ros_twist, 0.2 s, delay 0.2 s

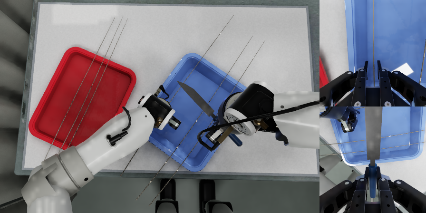R 346 -29 219, -3 4 -100, 73 -69 -5, 15. L 391 115 45, 13 -8 -99, -57 -82 -1, 22. Camera 290 113 837, 15 1 -99, 2 -100 -1

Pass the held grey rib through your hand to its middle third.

right_twist: {linear: {x: 0.000, y: 0.003, z: 0.001}, angular: {x: 0.00, y: 0.00, z: 0.00}}
right_gripper: {position: 0.000}
left_twist: {linear: {x: -0.010, y: -0.003, z: 0.063}, angular: {x: -0.01, y: -0.04, z: -0.03}}
left_gripper: {position: 0.000}
